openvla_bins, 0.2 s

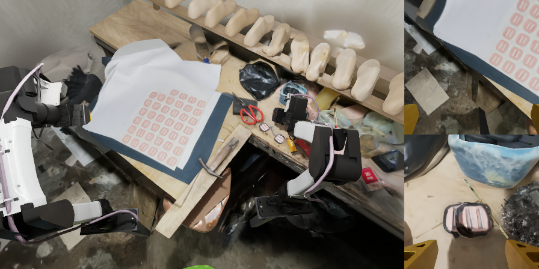R 374 -93 964, 16 -30 94, 98 17 -12, 56. L -423 -53 673, -5 0 100, 100 -8 5, 94. Camera 864, -1 -49 -87

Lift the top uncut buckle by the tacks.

130 122 140 128 120 137 153 128 128 128 128 128 128 255
